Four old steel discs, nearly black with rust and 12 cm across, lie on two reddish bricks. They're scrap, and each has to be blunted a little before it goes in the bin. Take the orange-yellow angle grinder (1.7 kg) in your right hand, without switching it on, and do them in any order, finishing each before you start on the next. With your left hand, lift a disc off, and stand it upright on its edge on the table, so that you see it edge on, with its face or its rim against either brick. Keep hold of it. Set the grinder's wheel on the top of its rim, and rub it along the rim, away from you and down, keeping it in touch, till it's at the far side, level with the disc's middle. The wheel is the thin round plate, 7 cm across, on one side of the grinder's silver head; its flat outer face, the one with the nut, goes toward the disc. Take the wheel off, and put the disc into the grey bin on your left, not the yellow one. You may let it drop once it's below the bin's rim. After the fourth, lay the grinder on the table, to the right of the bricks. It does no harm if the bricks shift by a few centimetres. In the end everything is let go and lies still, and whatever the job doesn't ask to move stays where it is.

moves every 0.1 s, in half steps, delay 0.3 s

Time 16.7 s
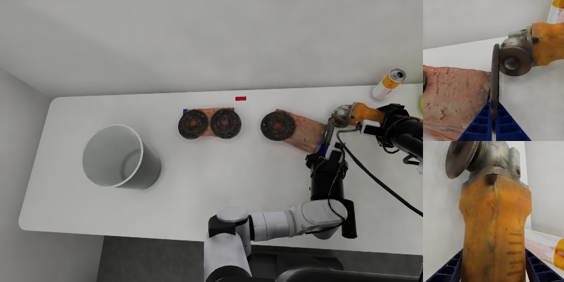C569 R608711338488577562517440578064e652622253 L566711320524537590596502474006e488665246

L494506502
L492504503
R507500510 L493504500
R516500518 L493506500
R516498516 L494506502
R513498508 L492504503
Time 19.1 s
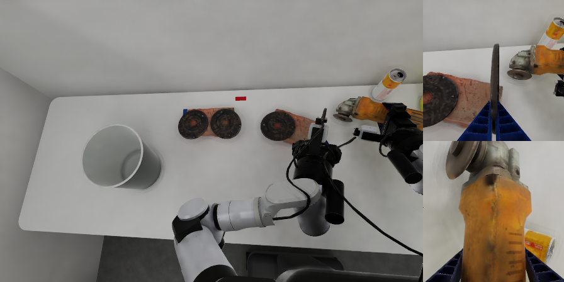C569 R611705341500559581498419559064e652630249 L548680319531554578595482475006e466655252

R498476480526492484490 L393426529491490509495e451450510
R495474479524490485490 L388432525493488510495e449448504
R495474479525490487490 L385436525493486510495
R497472478527490486490 L386440519492488513495
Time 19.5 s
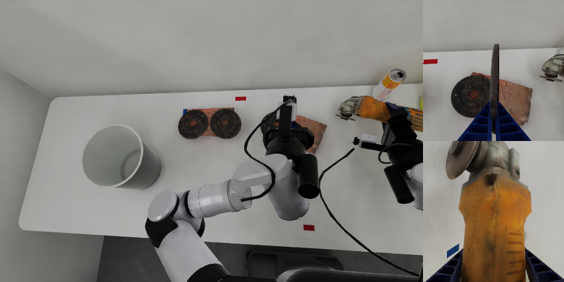C569 R611699339500542591484411542064e653634244 L526667324521564574598486484006e454643256

R501474477527490486490 L383440519492486513495
R497476475526488489490 L380444514491486511495e442414484
R497476475528488488490 L379446512491486511495e441406476
R500476476527488486490 L378448508490486514495
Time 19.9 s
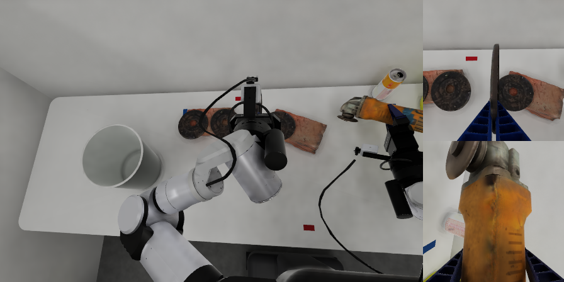C569 R609692335495525597473407523064e654637240 L501657327508572569600495494006e443630255

R500476476525488487490 L382452503490486514495
R499476474526488489490 L377458496488484514495
R500474473528488488490 L377462492486484512495e468412454
R499476471526488489490 L374466489486484512495e470406448
